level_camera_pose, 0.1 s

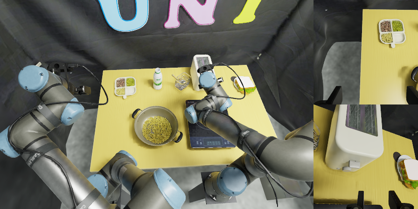R 338 872 675, 36 76 54, 89 -46 5, 38. L -355 671 464, -1 88 47, 100 -2 7, 88. Camera 1086, 0 86 52, 100 0 0
R584718419536576554589454505038 L411668366499588547600498507088

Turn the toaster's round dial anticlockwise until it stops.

done
